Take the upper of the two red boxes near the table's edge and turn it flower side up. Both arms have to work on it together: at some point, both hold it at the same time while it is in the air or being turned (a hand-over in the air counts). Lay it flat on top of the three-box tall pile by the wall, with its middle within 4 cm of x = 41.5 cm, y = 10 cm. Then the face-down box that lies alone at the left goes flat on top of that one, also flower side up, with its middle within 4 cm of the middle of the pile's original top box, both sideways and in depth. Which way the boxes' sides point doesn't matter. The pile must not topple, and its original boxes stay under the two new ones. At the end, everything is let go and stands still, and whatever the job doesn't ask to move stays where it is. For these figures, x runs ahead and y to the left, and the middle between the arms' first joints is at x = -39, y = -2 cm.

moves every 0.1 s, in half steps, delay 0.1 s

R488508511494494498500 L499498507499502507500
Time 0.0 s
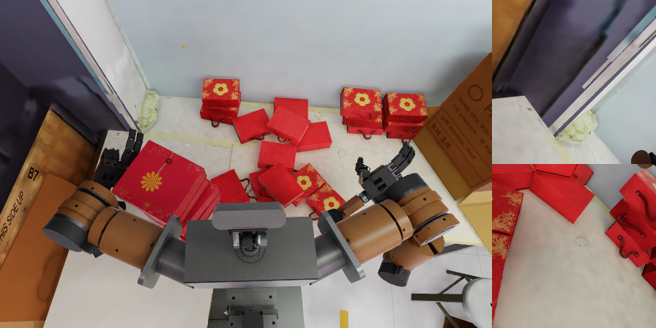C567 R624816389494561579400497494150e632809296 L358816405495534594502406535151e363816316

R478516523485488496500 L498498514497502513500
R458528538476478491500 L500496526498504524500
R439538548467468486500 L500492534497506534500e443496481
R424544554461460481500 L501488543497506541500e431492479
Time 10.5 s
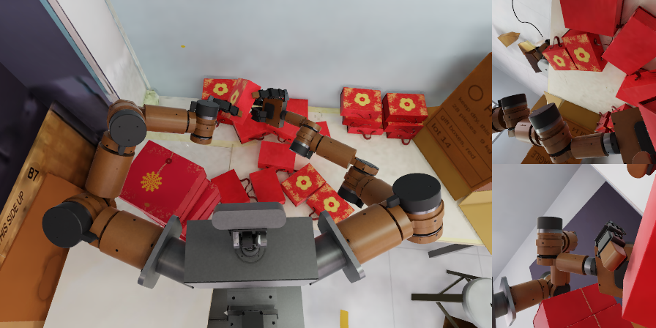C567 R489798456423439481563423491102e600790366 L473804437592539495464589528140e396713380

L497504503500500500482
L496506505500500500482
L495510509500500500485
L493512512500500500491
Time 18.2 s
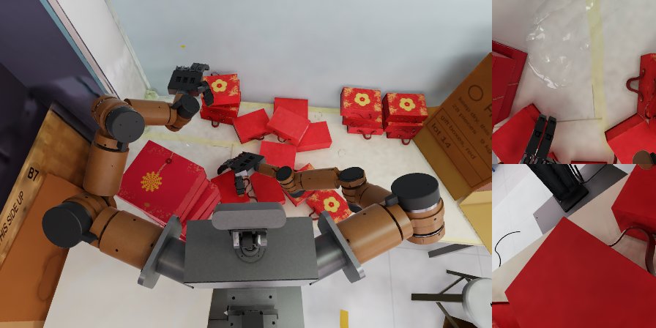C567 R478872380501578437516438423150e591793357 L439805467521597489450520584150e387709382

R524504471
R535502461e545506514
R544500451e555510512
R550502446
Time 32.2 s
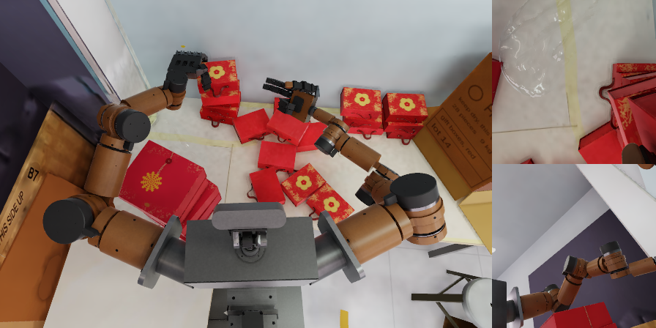C567 R524795466428432487569430480150e622795363 L436808491523597488452522585102e383726386

L502522501500498497500
L502514501
L500512500
L501506498
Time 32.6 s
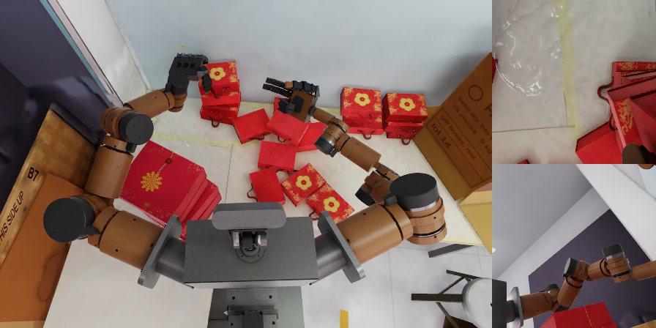C567 R524795466428432487569430480150e622795363 L437812492524596488451523584101e384730387

hold
hold
hold
L501502493499500502512
L502502486499500502512
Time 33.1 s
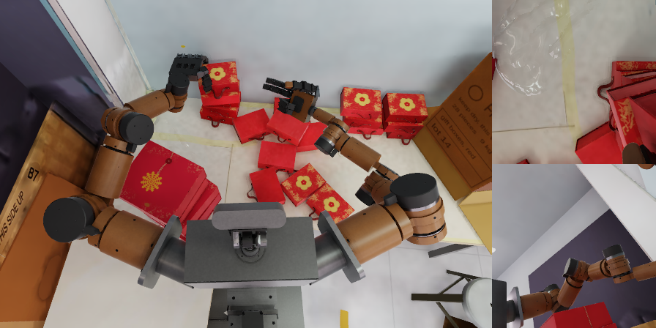C567 R524795466428432487569430480150e622795363 L437813491524596488451523584105e384730387

L503498487500500500516
L500498490500500500512
L501500493500500500515
L501500496502500501510
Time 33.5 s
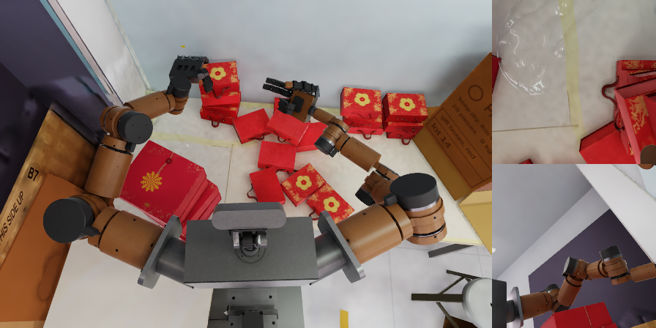C567 R524795466428432487569430480150e622795363 L437813489524596487451523584128e384728386

L501484498
L501470498
L500452497
L499440494
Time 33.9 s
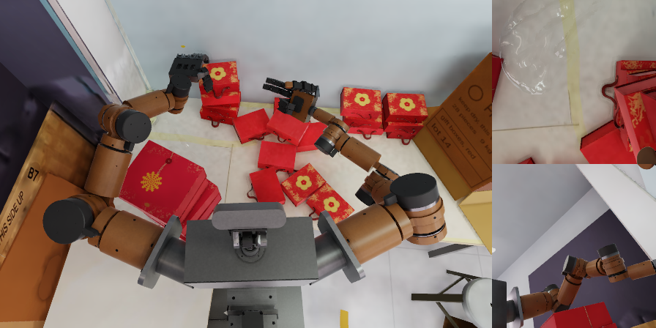C567 R524795466428432487569430480150e622795363 L437808488523597488451522584135e384723386

L503428474500500500507
L507422454500500500507
L509436442501502498512
L509452440501502498510
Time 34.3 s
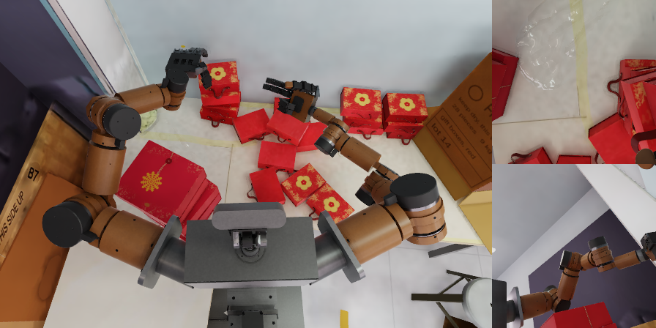C567 R524795466428432487569430480150e622795363 L438794481523596488451523584145e382709383

L506470453
L506482468
L503492484
L501496496
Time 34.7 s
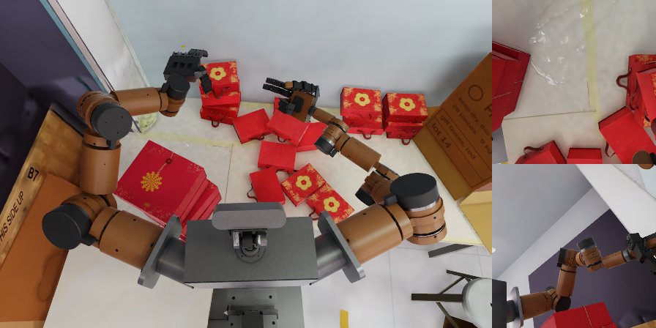C567 R524795466428432487569430480150e622795363 L439789472523596488451522584151e381700380

hold
hold
hold
hold
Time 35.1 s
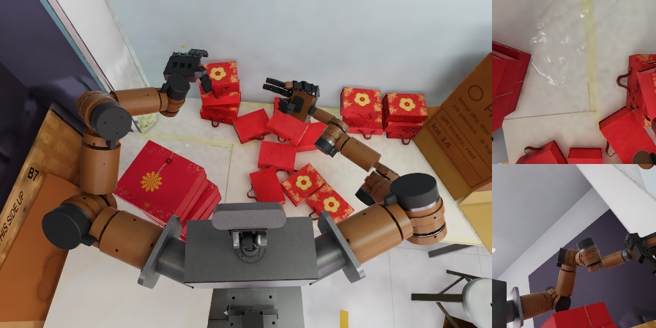C567 R524795466428432487569430480150e622795363 L439788472523596488451522585151e381700379

hold
hold
hold
hold
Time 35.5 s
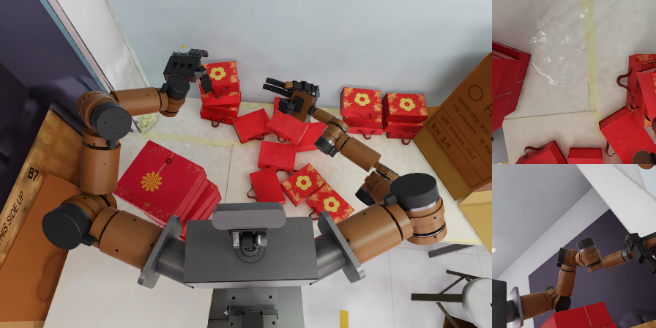C567 R524795466428432487569430480150e622795363 L439788472523596488451522585151e381700379

hold
hold
hold
hold
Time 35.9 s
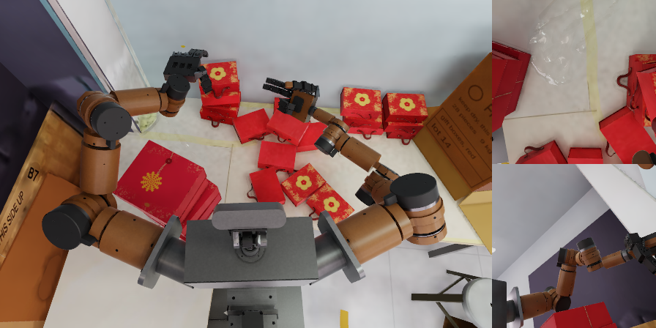C567 R524795466428432487569430480150e622795363 L439788472523596488451522585151e381700379

done
